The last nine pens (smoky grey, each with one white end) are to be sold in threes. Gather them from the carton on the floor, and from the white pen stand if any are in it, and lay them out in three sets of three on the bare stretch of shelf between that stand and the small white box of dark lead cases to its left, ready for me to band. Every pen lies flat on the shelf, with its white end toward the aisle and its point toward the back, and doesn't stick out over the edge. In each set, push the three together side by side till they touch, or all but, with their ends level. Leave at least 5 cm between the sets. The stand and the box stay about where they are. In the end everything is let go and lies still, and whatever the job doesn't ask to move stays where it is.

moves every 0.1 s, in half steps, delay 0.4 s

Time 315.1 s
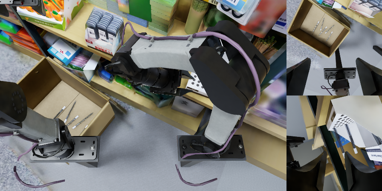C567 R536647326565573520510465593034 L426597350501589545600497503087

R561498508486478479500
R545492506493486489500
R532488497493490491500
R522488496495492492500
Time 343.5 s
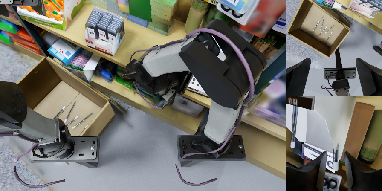C567 R543648348572547550436519574034 L426597350501589545600497503087

hold
hold
R498500500500500500465
R498500500500500500465
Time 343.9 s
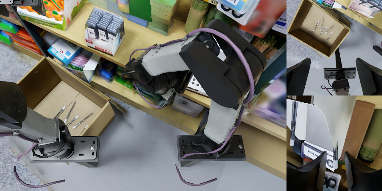C567 R542647348573547550436520574034 L426597350501589545600497503087

R498500500500500500483
R500500500500500500493
R500502500500500500493
R500502500500500500493
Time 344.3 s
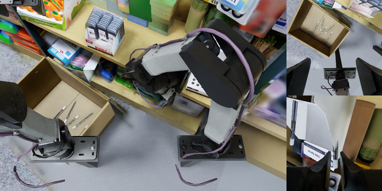C567 R542647348573547550436520574013 L426597350501589545600497503087

R496490500500500502493
R492478501502500504493
R490472499
R492472499
R496472496
R496470496
R494468497500502504493
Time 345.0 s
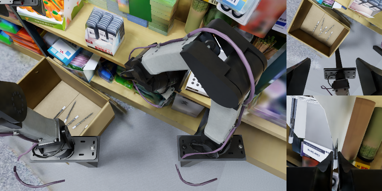C567 R542645348573547550436520574008 L426597350501589545600497503087

R494466497
R493468495
R495472492
R494470478
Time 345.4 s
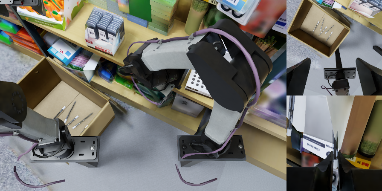C567 R541641349573547550436519574008 L426597350501589545600497503087

R492466465498504504493
R488456441499506508493
R486450421499508512493
R485462413507520527493
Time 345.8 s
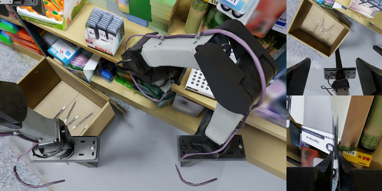C567 R540635349573547551436519574008 L426597350501589545600497503087

R488476415512530539493
R490498435519542550493
R493510448521548554493
R498516464521554554493
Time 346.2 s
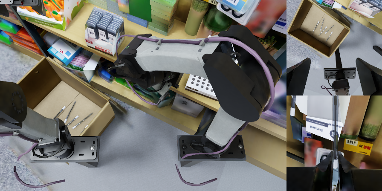C567 R536628343569548554433515573008 L426597350501589545600497503087

R497522474524556556493
R496526480526556556493
R495530486528556556493
R489534491530554557493
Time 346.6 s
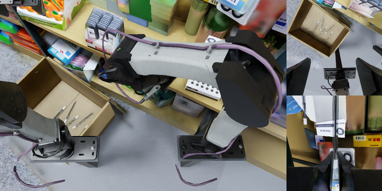C567 R531626337563558551444489582008 L426597350501589545600497503087

R482538498532554561493
R476540502533554565493
R472540505535554565493
R469540507535554565493
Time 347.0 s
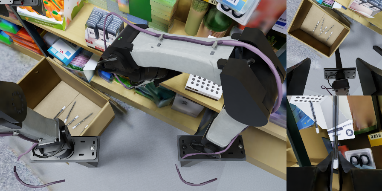C567 R532626335562565545469468590008 L426597350501589545600497503087

R467538509535554565493
R469542509534554563493
R471546509534554563493
R469546509534554563493
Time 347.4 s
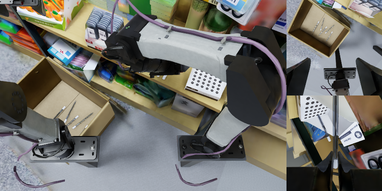C567 R533629336558571541495453588008 L426597350501589545600497503087

R469548511534554561493
R467550511532554561493
R465550513532554561493
R462546518534554563493
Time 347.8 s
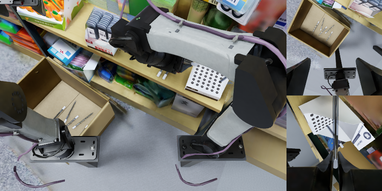C567 R532632337550577540531441575008 L426597350501589545600497503087

R460544520534554563493
R458542522537552565493
R456540524537552565493
R456540526537552565493
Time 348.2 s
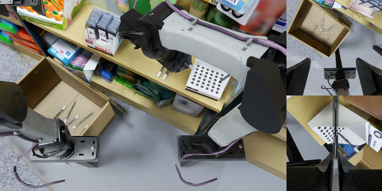C567 R532635339542581541560441554008 L426597350501589545600497503087

R453538531537552565493
R451538535537552565493
R449536537537552565493
R448536539539554567493
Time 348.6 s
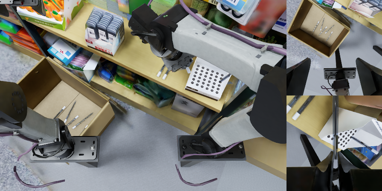C567 R532638340536582544580449530008 L426597350501589545600497503087

R448536541539554567493
R448538543536552563493
R448538545534550561493
R452546543529546553493
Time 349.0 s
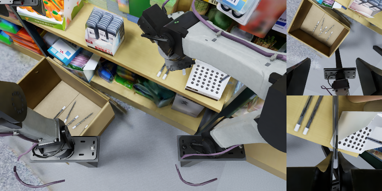C567 R531643341530582548594467498008 L426597350501589545600497503087

R458554538525542548493
R461554534516532539493
R465556530509524529493
R472544521506514520493
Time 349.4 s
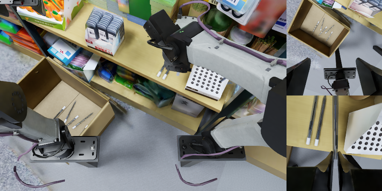C567 R529649344527581552595487471008 L426597350501589545600497503087

R479532514503508514493
R481522512505504512493
R481518512505504512493
R481518512505504512493
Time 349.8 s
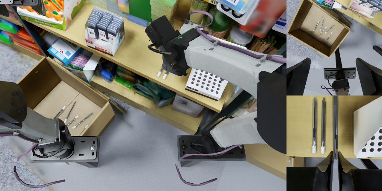C567 R529654346527581553590497457008 L426597350501589545600497503087

R481518512505502512493
R481518512505502512493
R481518512505502512493
R481518512505502512493
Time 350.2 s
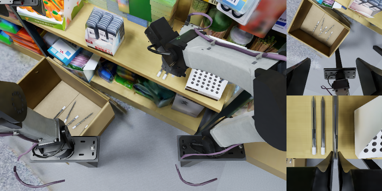C567 R528656346528581552589498455008 L426597350501589545600497503087

R481518512505502512493
R481518512505502512493
R481518512505502512493
R481516514503502510493
R481510514505500510493
R483504512505500510493
R485500512505500510493
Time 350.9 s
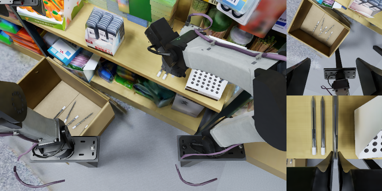C567 R529657345528581552589498454008 L426597350501589545600497503087

R485498510503500508493
R487498509503498508493
R487498509503498508493
R487498509503498506493
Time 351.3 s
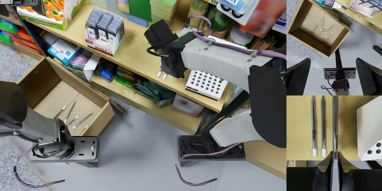C567 R528659346528581552588500453008 L426597350501589545600497503087

R489498509503498506493
R489498509503498506493
R489498509503498506493
R489498509503498506493
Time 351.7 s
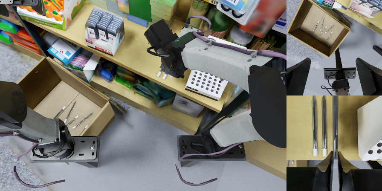C567 R528659346527581552588500453008 L426597350501589545600497503087

R489498509503498506493
R489498507503498506493
R493498507
R494498505
R496498502
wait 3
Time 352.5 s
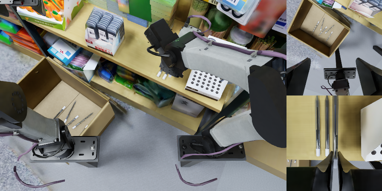C567 R526659347525581552588503453008 L426597350501589545600497503087

R491504509498500498493
R486510517496500496493
R484518520493500495493
R484514522493500495493
R484510520496498496493
R486508517498498498493
R487506515498498498493
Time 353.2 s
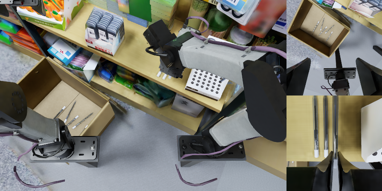C567 R526662347527583549588499453008 L426597350501589545600497503087

R487504513498500498493
R487502515
R489500513500500498493
R491498513
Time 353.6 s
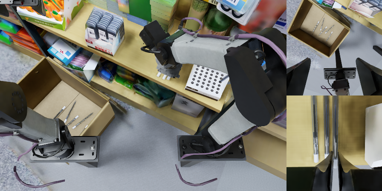C567 R526666348530584545588494454008 L426597350501589545600497503087

R489498513500498500493
R498502504498500498493
R506508495496500496493
R504504496
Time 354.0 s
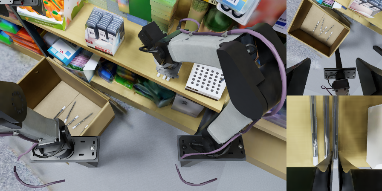C567 R526668348531585543588491454008 L426597350501589545600497503087

R504504496
R504502498
R504502496
R504502496
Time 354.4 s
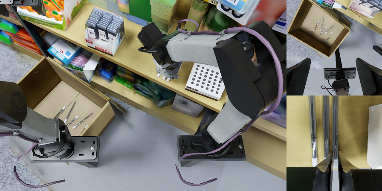C567 R526669348532585542588490454008 L426597350501589545600497503087

R504502496
R504502496
R504502496
R504502498
R504502498
hold
R502502500498500498514
R502502500498500498508
R502502500498500498505
R496504500
R496504500
R498504500
hold
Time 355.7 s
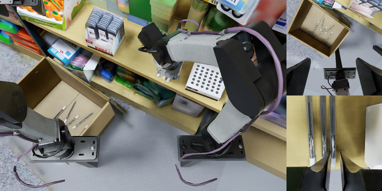C567 R527669347533585542588488454017 L426597350501589545600497503087

R500486496505500506500
R501468492513500511500
R501452490517500514500
R501436494524500518500
R497422514534500521500
R502420524542500520500
R503448532537500510500
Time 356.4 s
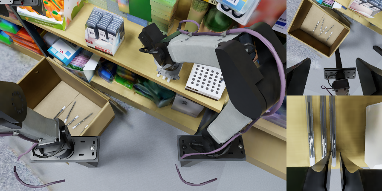C567 R527668347532585543588490454015 L426597350501589545600497503087

R504474540530500503500
R505492546526502495500
R509496547525504493500
R508496545523504494517
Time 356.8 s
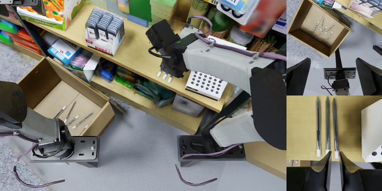C567 R527658348523580556588507454015 L426597350501589545600497503087

R508494541522504494517
R502492540518504494529
R498492538514502495519
R499498530507502493528
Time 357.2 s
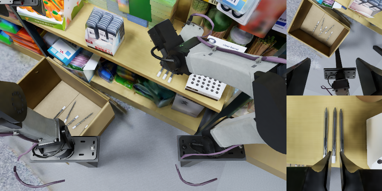C567 R526657352522575563588512455018 L426597350501589545600497503087

R499498528507502493518
R498490522508502497511
R496482519508502501500
R494474519510502503500
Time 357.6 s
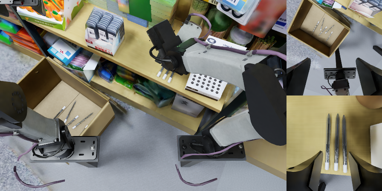C567 R526660355523573564588511455053 L426597350501589545600497503087

R494474519510502501500
R494474519510502501500
R494474519510502501500
R494474519510502501500
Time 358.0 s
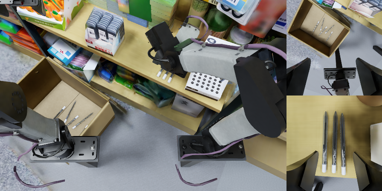C567 R526663355525574562589508454067 L426597350501589545600497503087

R496474519510502501500
R498476516508502501500
R501484512506502499500
R501486508
R501486508
R503488506
R503488506
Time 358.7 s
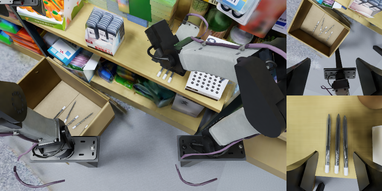C567 R525661356524573563588510454067 L426597350501589545600497503087

R503488506
R503488506
R503488506
R503488506
R503488506
R503490506
R502492504
R500494502
R500494502
R500494502
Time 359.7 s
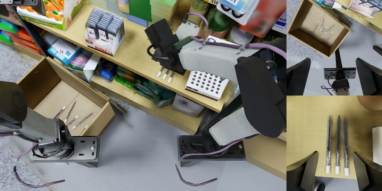C567 R525660357525573564588510454067 L426597350501589545600497503087

R500494502
R500494502
R500494502
R500494502
R500494502
R498494502
R500496500
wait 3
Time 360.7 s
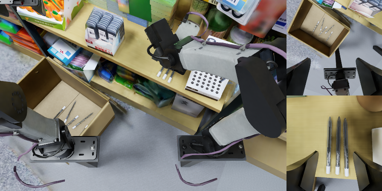C567 R526660357525572564588510454067 L426597350501589545600497503087

R502516498496500496500
R502530496489500493500
R504540496487500491500
R504548496485500489500
R505548493485500489500
R504542496487500491500
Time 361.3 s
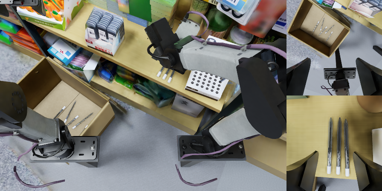C567 R525659358525572565588511454067 L426597350501589545600497503087

R502536496489500493500
R504534496489500493500
R504532496489500493500
R502530496491500495500
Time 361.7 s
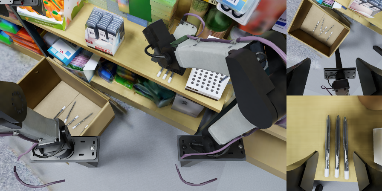C567 R526664357528574561588505454067 L426597350501589545600497503087

R504528496491500495500
R504528496491500495500
R502522496491500495500
R502516498494500497500
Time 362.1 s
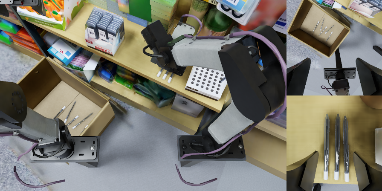C567 R525666358529575559588502453067 L426597350501589545600497503087

R504514496494500497500
R505518493493500495500
R505518491491500495500
R505518491491500495500
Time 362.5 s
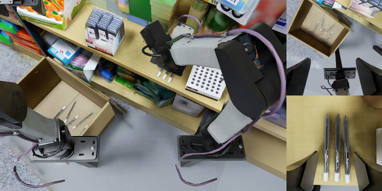C567 R525667358530576558588501453067 L426597350501589545600497503087

R505518491491500495500
R507522489491500495500
R509522487491500495500
R509522487491500495500
R509522487491500495500
